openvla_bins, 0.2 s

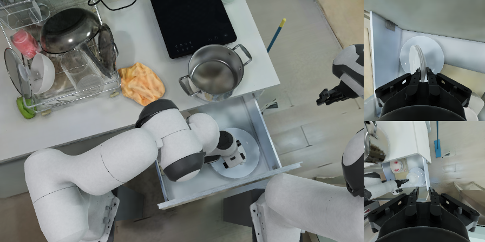R 500 -70 1038, -25 32 91, 96 -5 28, 30. L 212 139 1367, 20 22 95, -87 49 7, 14. Camera 1126, 0 -29 -96

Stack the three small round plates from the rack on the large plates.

128 128 128 128 128 128 91 130 130 136 130 130 131 1
